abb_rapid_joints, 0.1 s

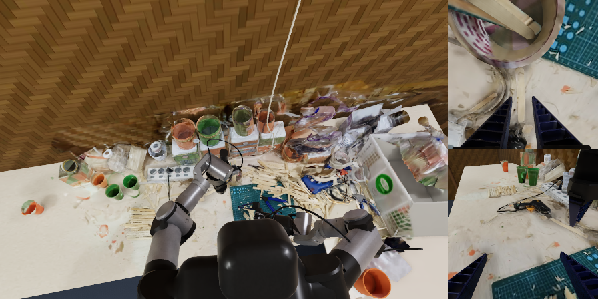R joints -44 -57 99 -93 134 34 86, 263 -33 69, 28 92 -26, 96 -30 0, 103. L joints -62 11 -40 -50 41 85 116, 428 46 34, 1 -3 -100, -92 -40 0, 30. Camera 53 30 1275, 42 -3 -91, -9 -100 -1
T_ROB_R: MoveAbsJ [-43.8,-57.5,99.0,-93.3,134.1,34.4,85.8], vmax, fine, tool0;
T_ROB_R: g_MoveTo 102.7;
T_ROB_L: MoveAbsJ [-62.4,10.9,-39.9,-50.1,41.0,85.2,115.8], vmax, fine, tool0;
T_ROB_L: g_MoveTo 30.2;

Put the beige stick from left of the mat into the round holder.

T_ROB_R: MoveAbsJ [-43.8,-57.5,99.0,-93.3,134.2,34.3,85.9], vmax, fine, tool0;
T_ROB_R: g_MoveTo 103.1;
T_ROB_L: MoveAbsJ [-62.2,11.0,-40.0,-49.9,41.0,84.8,116.0], vmax, fine, tool0;
T_ROB_L: g_MoveTo 23.7;
